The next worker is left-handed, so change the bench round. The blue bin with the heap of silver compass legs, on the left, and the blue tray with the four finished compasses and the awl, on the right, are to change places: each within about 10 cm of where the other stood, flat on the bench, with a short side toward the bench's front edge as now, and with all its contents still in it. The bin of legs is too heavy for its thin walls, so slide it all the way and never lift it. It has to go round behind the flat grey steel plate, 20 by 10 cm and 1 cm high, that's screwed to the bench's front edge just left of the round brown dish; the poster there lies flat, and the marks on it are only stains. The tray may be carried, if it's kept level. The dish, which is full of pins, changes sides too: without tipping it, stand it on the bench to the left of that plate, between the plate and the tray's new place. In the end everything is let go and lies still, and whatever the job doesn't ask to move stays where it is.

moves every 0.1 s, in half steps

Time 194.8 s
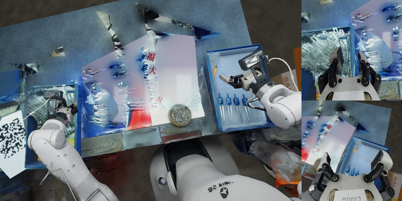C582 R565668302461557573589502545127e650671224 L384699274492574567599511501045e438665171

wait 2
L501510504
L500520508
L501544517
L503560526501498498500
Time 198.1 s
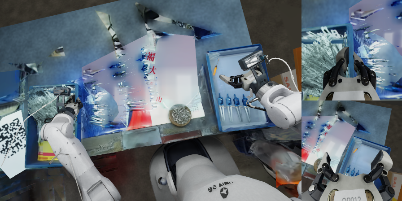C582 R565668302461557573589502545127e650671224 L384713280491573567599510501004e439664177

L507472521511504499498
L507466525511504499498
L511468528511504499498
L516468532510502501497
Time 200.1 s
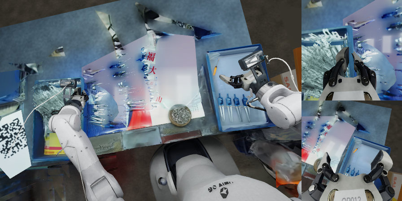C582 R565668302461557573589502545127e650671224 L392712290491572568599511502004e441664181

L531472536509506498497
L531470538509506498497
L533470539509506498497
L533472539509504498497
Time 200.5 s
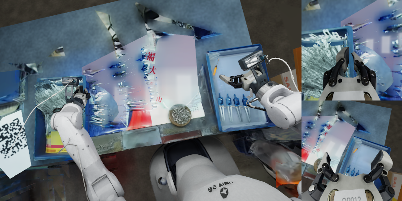C582 R565668302461557573589502545127e650671224 L394711292491572569599510502004e442664183

L531474536509504498497
L531472536509506498498
L533472537508506500498
L533474537509504498498
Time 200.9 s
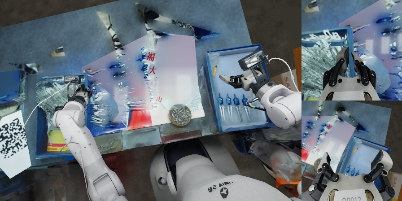C582 R565668302461557573589502545127e650671224 L396711294491572569599511502004e443664184

L533474537509504498498
L534474535509506498498
L534474535509506498498
L534472535509504498498
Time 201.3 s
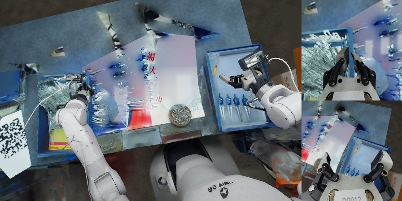C582 R565668302461557573589502545127e650671224 L398711296491572569599510502004e444664185

L535472537509504498498
L537474538509506498498
L535474537509506498498
L532472534509506498498
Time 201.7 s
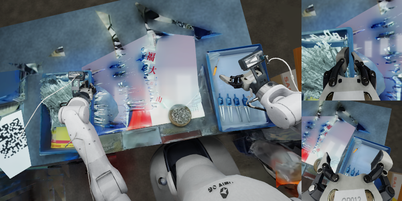C582 R565668302461557573589502545127e650671224 L402711299491572569599510502004e445664186

L532474534509504498498
L533472537509504498498
L536472535509506498498
L536474535507506498498
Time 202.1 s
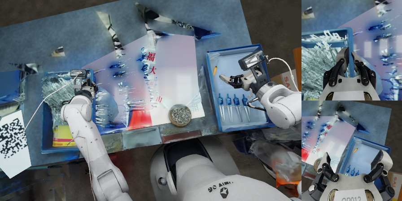C582 R565668302461557573589502545127e650671224 L404711301491571569599510502004e446665187

L534474535506504500498
L534472535508504500498
L536472535509506498498
L536472535509506498498
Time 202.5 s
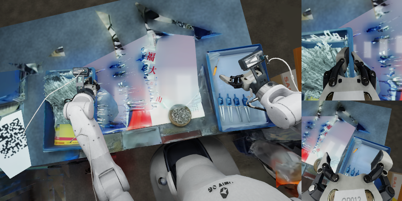C582 R565668302461557573589502545127e650671224 L406711303491572569599511502004e448664189

L534472535509506498498
L534474533509504498498
L524488519505504497498
L517502505501504498498
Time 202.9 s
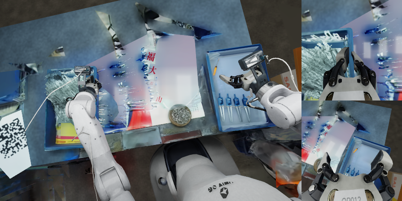C582 R565668302461557573589502545127e650671224 L408710304491571569599511502004e448664190

L515500504
L517498507
L517498507
L517498507
L517498507
L517498507
L517498507
L517498507
L517498507
L517498507
L517498507
L517498507
L517498507
L516492509
L515486513504504499498
L514480517507504498498
L513474518509504498498
L513470520509504498498
L512464524511504499498
L517464528511504499498
L522466531511504499498
L527466535511504499498
L531466536511506499498
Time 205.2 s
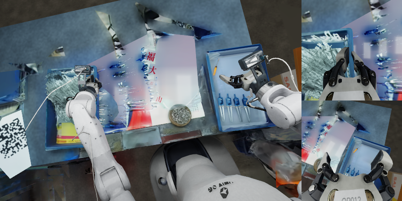C582 R565668302461557573589502545127e650671224 L409710305491571570599511502004e449664190

L535466537509506498498
L535466537509504498498
L533466537509504498498
L534468535509506498498
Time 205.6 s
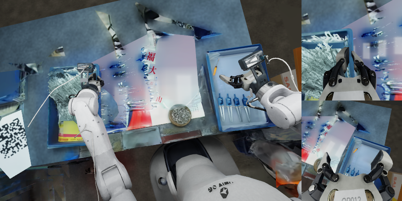C582 R565668302461557573589502545127e650671224 L412710307491571570599511501004e450664192

L532468534509504498498
L532468534509504498498
L534468535509504498498
L534468535509504498498
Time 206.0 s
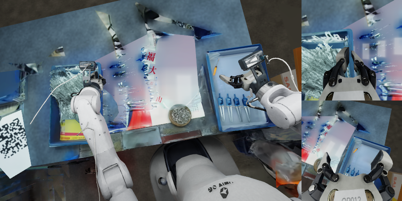C582 R565668302461557573589502545127e650671224 L414709310491571570599511502004e451664193

L534468535509506498498
L534470533509506498498
L534468533509504498498
L536468533509504498498
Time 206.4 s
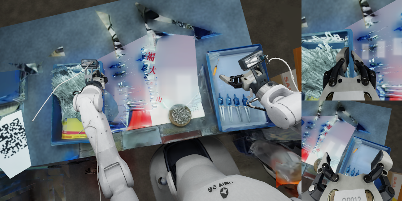C582 R565668302461557573589502545127e650671224 L417709311491571570599511502004e452664194

L538470534509506498498
L536468533509506498498
L534468533509504498498
L534468533509504498498
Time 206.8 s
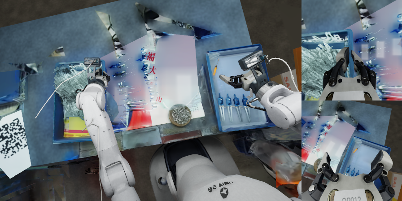C582 R565668302461557573589502545127e650671224 L420709313491571570599511501004e453664196

L534468533509504498498
L534470533509504498498
L534470533509504498498
L536470533509504498498
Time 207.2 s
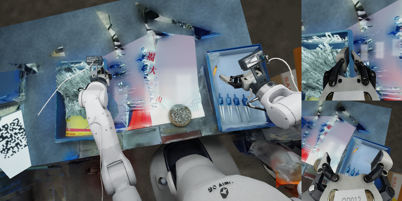C582 R565668302461557573589502545127e650671224 L422709315491571570599511502004e455663197

L536470533509506498498
L537470531509506498498
L537470531509504498498
L539470532509504498498
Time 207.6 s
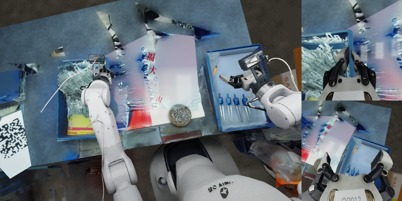C582 R565668302461557573589502545127e650671224 L425709317491571570599511502004e456663198

L541470533507506498498
L537470531507506498498
L535470531507504498498
L535470531509504498498
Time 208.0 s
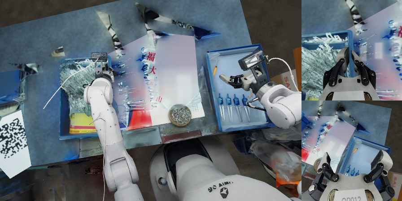C582 R565668302461557573589502545127e650671224 L427708319491571570599511501003e457663200

L539472530509504498498
L539472530509504498498
L539472530507506498498
L539472530507506498498
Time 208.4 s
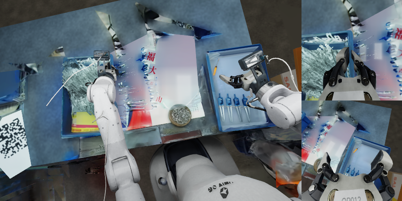C582 R565668302461557573589502545127e650671224 L430708320491571570599511501003e458662201

L537472529507504498498
L539472530509504498498
L539472530509506498498
L539474530507506498498
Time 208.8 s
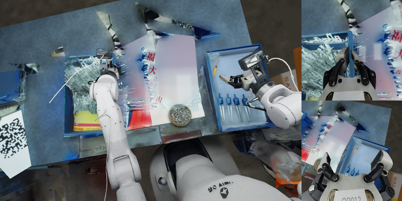C582 R565668302461557573589502545127e650671224 L433708322491571570599511501003e460662202

L538474528507504498498
L540474526507504498498
L543478525507504498498
L543478523507506498498
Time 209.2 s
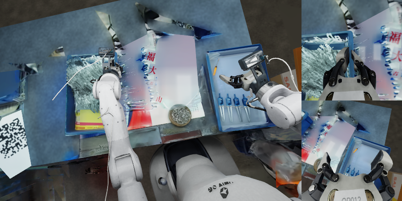C582 R565668302461557573589502545127e650671224 L435708323491571570599511502003e461662203

L530490511503504497498
L516504501499502498498
L515504500
L516502503
L516502503
L516502503
L514500502
L514500502
L516502503
L516502503
L514500502
L514500502
L516502503
L516500503
L514500502
L517494507502504499498
L518486511505504497498
L519480514507506498498
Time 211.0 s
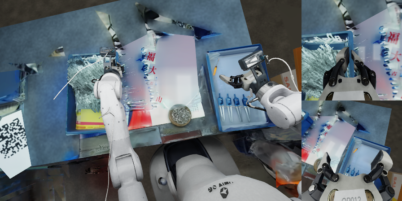C582 R565668302461557573589502545127e650671224 L437708324491570570599511501003e461662203

L520472518509506498498
L526480520507504498498
L531486521507504498498
L537486523507504498498
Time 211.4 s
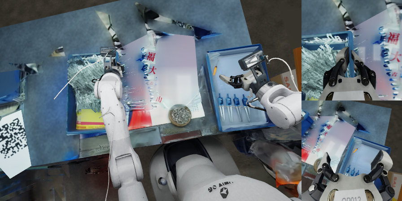C582 R565668302461557573589502545127e650671224 L437708324491570571599512502003e462662203

L542484520507504498498
L546484522505506497498
L548484520505506497498
L546484520505504497498
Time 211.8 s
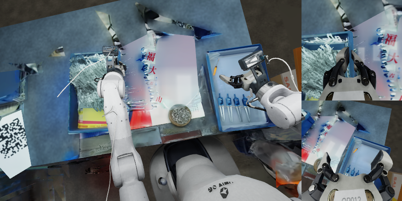C582 R565668302461557573589502545127e650671224 L440708326490570571599512502004e463662204

L544484519505504497498
L544484519505506497498
L544484519506506495498
L544484519506504495498
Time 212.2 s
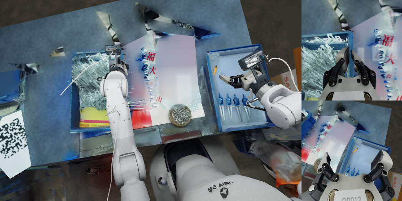C582 R565668302461557573589502545127e650671224 L443708326491569571599512502004e464662204

L546484520505504497498
L546484520505504497498
L547486518505504497498
L545486517505504497498
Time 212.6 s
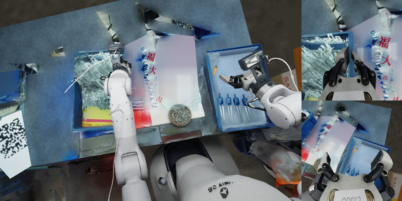C582 R565668302461557573589502545127e650671224 L446708328490569572599512503004e466662205

L545486517506506495498
L545486517506506495498
L545486517506504495498
L547486518505504497498
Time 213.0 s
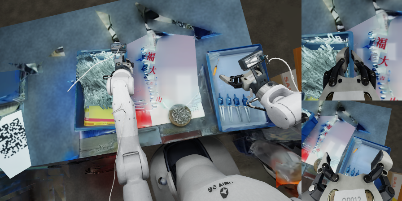C582 R565668302461557573589502545127e650671224 L449708328490569572599512503004e467663205

L547486516505504497498
L547486516503504497498
L547486516504504495498
L546486515506506495498
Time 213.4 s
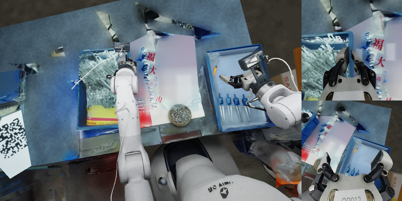C582 R565668302461557573589502545127e650671224 L452708329490569572599512503004e469663206

L546486515505504497498
L546488515505504497498
L547488516504506495498
L547488516504506495498
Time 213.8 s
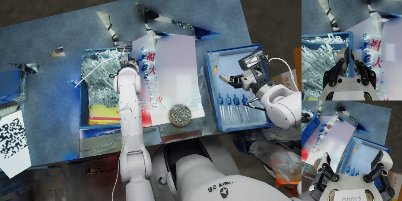C582 R565668302461557573589502545127e650671224 L455708330490568572599512503004e471663206

L548488514503504497498
L550488514505504497498
L548488514506504495498
L546488513504504495497
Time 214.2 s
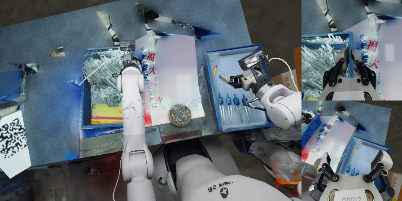C582 R565668302461557573589502545127e650671224 L458707331489568572599512504004e472663207

L546488513503504497497
L548488514503506497497
L548488514503506497497
L547488511504504495497
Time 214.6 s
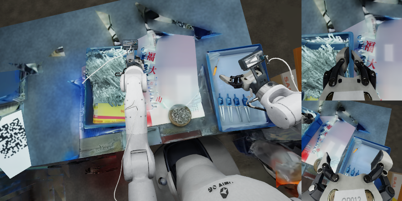C582 R565668302461557573589502545127e650671224 L462707332489568572599512504004e474663208

L549488512504504495497
L549490512503504497497
L547490511503504497497
L547490511503504497497
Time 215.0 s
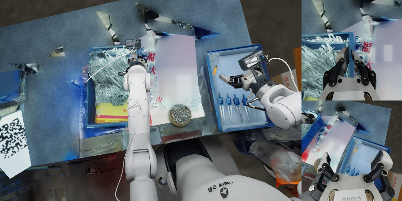C582 R565668302461557573589502545127e650671224 L465707332489568572599512504004e475662208

L547490511504504495497
L549490512504506495497
L549490510504506495497
L549490510503504497497
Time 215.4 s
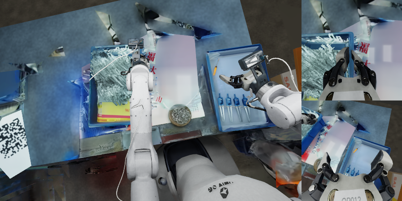C582 R565668302461557573589502545127e650671224 L468707333489568573599511504004e477662208

L549490510503504497497
L545490509503504497497
L541490510504504495497
L526500503501504496497
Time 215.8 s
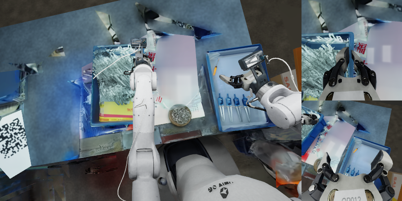C582 R565668302461557573589502545127e650671224 L470707333489568573599512505005e478662209

L514510496499502498497
L516508496
L517508499
L517508499
L517506499
L517506499
L517506499
L517506499
L517506499
L517506499
L517506499
L517506499
L517506499
L517506499
L515504498499502498514
L513502498499502498505
L509492496499502498516
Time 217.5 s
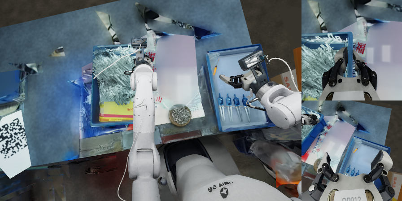C582 R565668302461557573589502545127e650671224 L471707333489568573599511504013e478663208

Re517478505 L501484498499502498511
Re519474506 L501468488499500498522
L498458479499500498516
R509506496498500501500 L511458455496502491513
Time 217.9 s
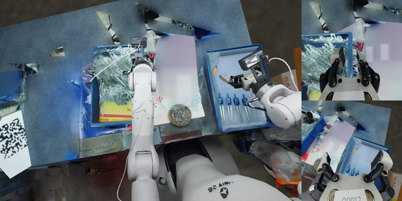C582 R566669302461557572589503545127e652668224 L472701329492570571600509503036e477665206

R519510493495502503500 L519466433492502485505
R542518483491504504489 L531482413487502480500
R559526475488506505489e551472444 L541492401482504474500
R581534471484508504482e550478419 L543500394481504472500
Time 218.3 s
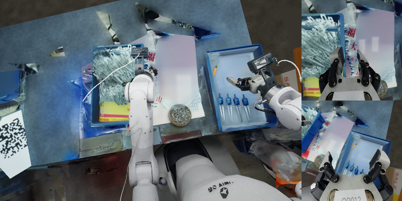C582 R575673298461561569590509543115e657668214 L480698311505578562600494500039e476673197

R595542465480510503488 L539500393481504472500
R600544464479512507482 L540504391481504474500e488532447
R597544461479510508487 L539504393481502474500e441520444
R596542463479510508481 L540504391480504476495
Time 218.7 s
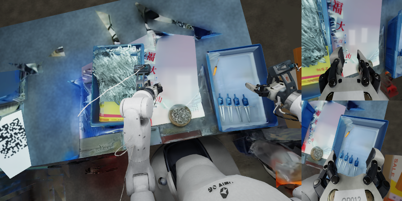C582 R594682290463570561592518536093e659671194 L489698289524583550596472500038e470678187

R595540465479512508487e500498419 L538506388479506477495
R590538468481512509481e507484431 L537514394478506477495e413488440
R588536469481510509487 L534522397478506477500e440492441
R581534471479510508482 L524536411479506477500
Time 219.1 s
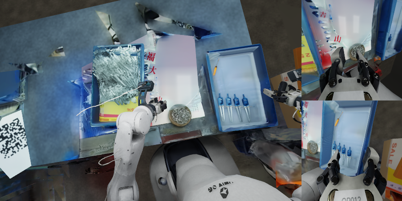C582 R613691282463577553593527526071e658671180 L497701269541584536589455501033e455676175

R573530477481510509488e515472469 L521546421479504473500
R559522484483508510485e523460478 L512548437480502476500e480502453
R552520486484508506490 L507546448483502480500e471492463
R531512492491504504492 L500538465487502488500
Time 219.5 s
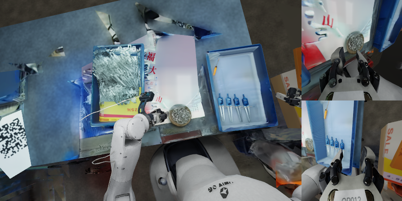C582 R625696278463581546593533517055e660667175 L499708258554580526582443505033e452677167

R515504498496502505500e521466493 L503528474490502491500
Re521466498 L501512488495500494500e485492494
R496498505 L499504496e482490497
R487494509
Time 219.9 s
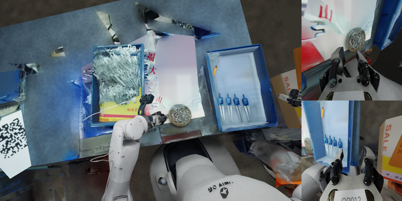C582 R629698276463582544593534515052e662663173 L500711255558578522579440507033e449676165

R487492509
R487492509
R487492509
R492496506
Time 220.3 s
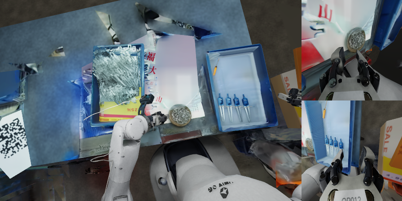C582 R628697277462581545592535515052e662663174 L500711255558578522579440507033e449676165

R495498503
hold
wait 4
R493512509 L504510501
R489524518 L510520503
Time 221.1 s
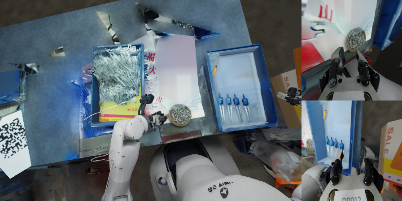C582 R626698279461581545592535516052e663662175 L500713255558579523579440507033e449676165

R480544526 L520538504500502500494e491492504
R474556532e517486534 L526550503500502500494e490492505
R470562531e516486538 L517550499499502502489
R472566525 L515540498498500501492
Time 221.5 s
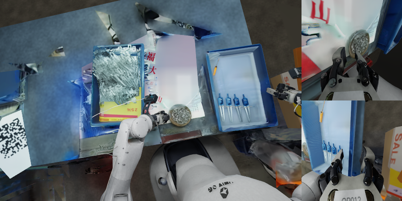C582 R621708286462580545592535516052e665661181 L504721256557579523580440506023e449675166

R474558524496500499485 L513528499498500499485
R477550521498500499485 L509520498500500500489e491494504
R485532515500498500483 L505512497500500500491e484488504
R491522508498498499490 L501508498
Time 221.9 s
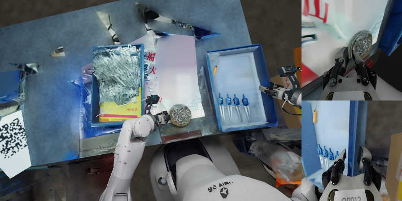C582 R617717289462581544592535516032e666661187 L505725256558579523580440507008e448675166

R496508505500500500466 L502502501500502500492
R499504502500500500470 L502500501500502500494
R502502501500500500484
R500500500500500500495
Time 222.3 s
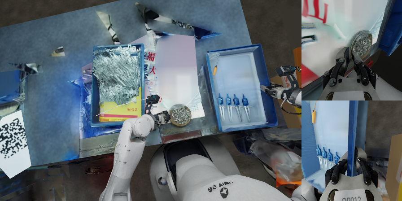C582 R617718290462581544592535516007e666661188 L505725256558579522580440506004e448675167

R500500500500500500495
R500500500500500500495
R500496500 L501496498
R500492500 L500488500
R500476500 L501472498
R498462499 L500458500
R495446503 L501446498e470478502
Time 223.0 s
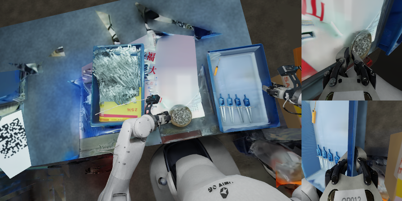C582 R618715289462582543593535515007e666661187 L506721255557579521580440507004e447674167

R494438505 L500442492e467474499
R496448507 L498456491
R496460505 L503470490
R497476503 L501482496
